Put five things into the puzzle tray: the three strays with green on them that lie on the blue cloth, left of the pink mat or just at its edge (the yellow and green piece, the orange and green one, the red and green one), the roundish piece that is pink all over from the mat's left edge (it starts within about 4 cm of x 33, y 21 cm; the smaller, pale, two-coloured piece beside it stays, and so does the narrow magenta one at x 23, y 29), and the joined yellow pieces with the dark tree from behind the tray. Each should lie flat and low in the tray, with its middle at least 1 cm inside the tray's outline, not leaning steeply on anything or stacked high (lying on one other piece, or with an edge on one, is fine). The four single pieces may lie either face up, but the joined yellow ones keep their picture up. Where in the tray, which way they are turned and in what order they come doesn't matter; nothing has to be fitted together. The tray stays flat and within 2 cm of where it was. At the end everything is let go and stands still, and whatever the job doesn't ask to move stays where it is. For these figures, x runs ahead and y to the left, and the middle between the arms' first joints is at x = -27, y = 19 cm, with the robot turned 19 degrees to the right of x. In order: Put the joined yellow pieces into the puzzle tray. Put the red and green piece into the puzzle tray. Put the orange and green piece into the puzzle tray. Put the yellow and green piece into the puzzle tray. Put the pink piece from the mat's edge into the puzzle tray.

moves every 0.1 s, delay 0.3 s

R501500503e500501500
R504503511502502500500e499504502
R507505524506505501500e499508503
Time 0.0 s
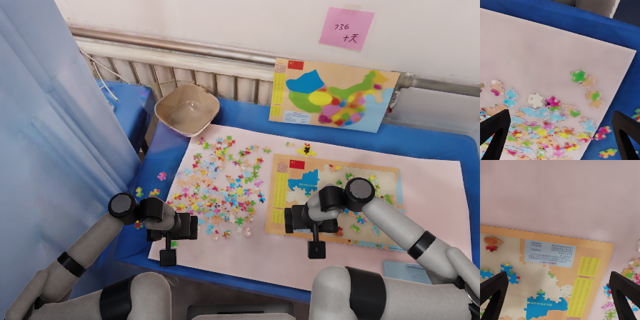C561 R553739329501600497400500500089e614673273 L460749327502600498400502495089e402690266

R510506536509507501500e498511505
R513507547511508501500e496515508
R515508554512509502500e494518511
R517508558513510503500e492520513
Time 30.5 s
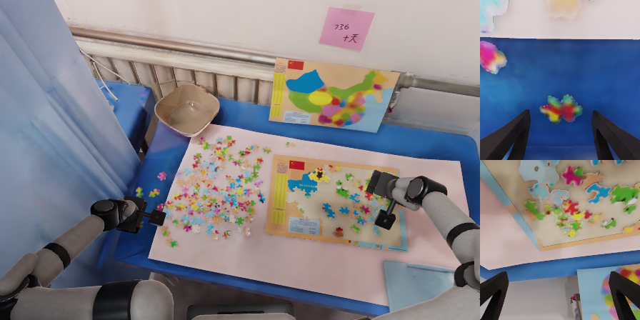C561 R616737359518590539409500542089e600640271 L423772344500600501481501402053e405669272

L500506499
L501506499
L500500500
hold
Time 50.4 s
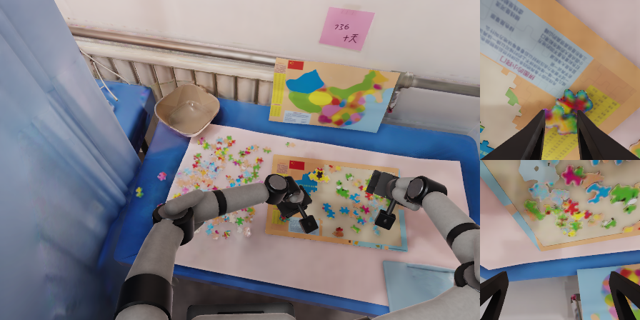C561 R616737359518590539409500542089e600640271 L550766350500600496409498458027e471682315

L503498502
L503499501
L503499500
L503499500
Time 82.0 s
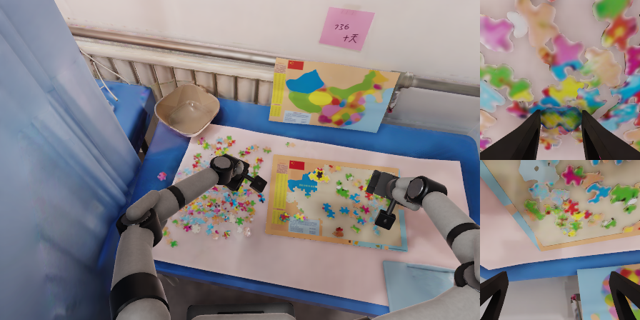C561 R616737359518590539409500542089e600640271 L501773379500600500453500412035e451685312

L500502499500500500507
L501500500
L501497500
L500495500
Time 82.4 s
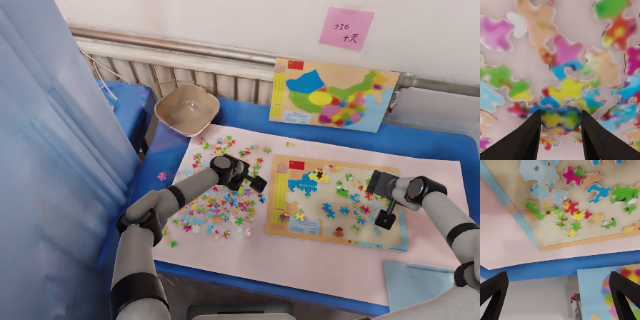C561 R616737359518590539409500542089e600640271 L501773379500600500453500412034e451685312

L500491500
L499488502
L502479501
L505469502
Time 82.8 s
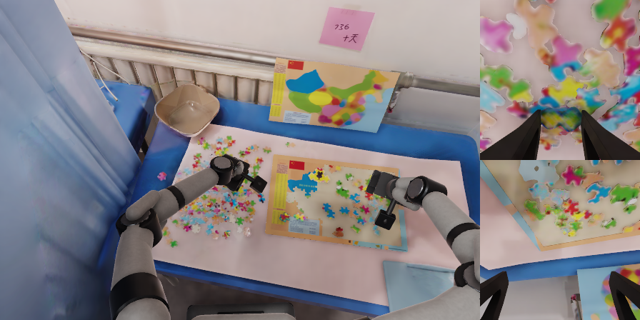C561 R616737359518590539409500542089e600640271 L501773379500600500453500412034e450684312

L505475504
L500487505
L498495503
L498496502
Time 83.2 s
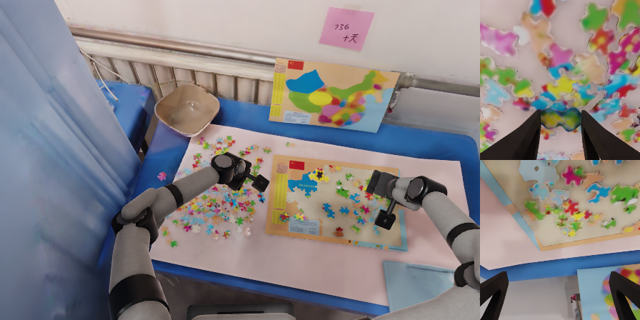C561 R616737359518590539409500542089e600640271 L503765378500600501452501412034e449682312

L498495502
L498496502
L500497502
L501497502
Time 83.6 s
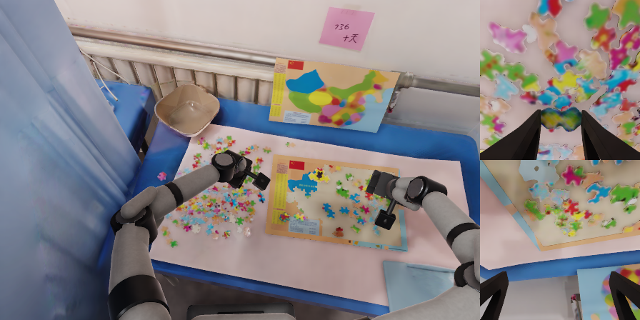C561 R616737359518590539409500542089e600640271 L502765378500600500453500412034e449681312

L501497501
L500498501
L501498501
hold
hold
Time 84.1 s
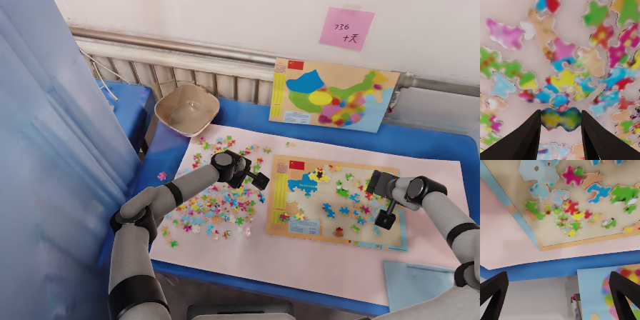C561 R616737359518590539409500542089e600640271 L502765378500600500453500412034e449681312

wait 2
L512501497499505499500e505503501
L539504489499517499500e517510503
L571506478499531498500e533518505
L591507463498539498500e543523504
L590502458499540499500e546521501
L572498464500533500500e540516499
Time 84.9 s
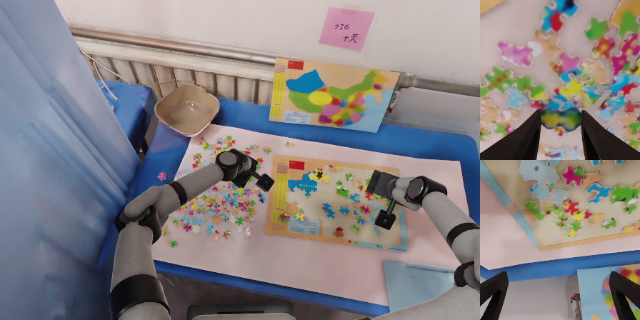C561 R616737359518590539409500542089e600640271 L510765377500600500440500420034e453682313

L544499476500521500500e526510498
L518501489500508500500e510505499
L499504499
L496504501
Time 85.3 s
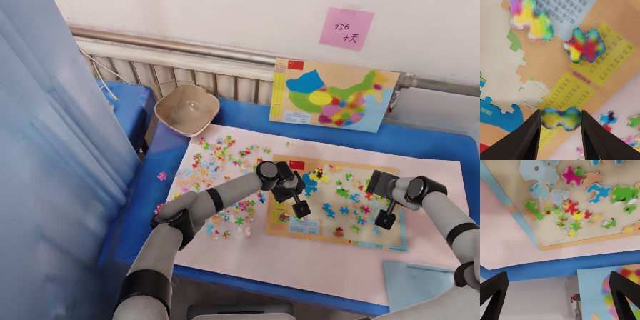C561 R616737359518590539409500542089e600640271 L546764362501600500407501462034e469689314

L497504501
L497504501
L497504501
L499502500
hold
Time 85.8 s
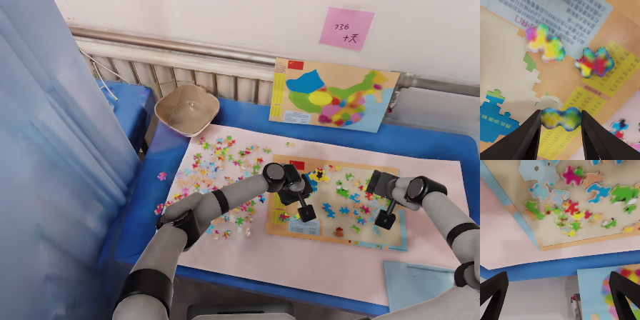C561 R616737359518590539409500542089e600640271 L546764362500600500407500463034e471690314

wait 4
L500506500
L500512499
L501511499
L504507498
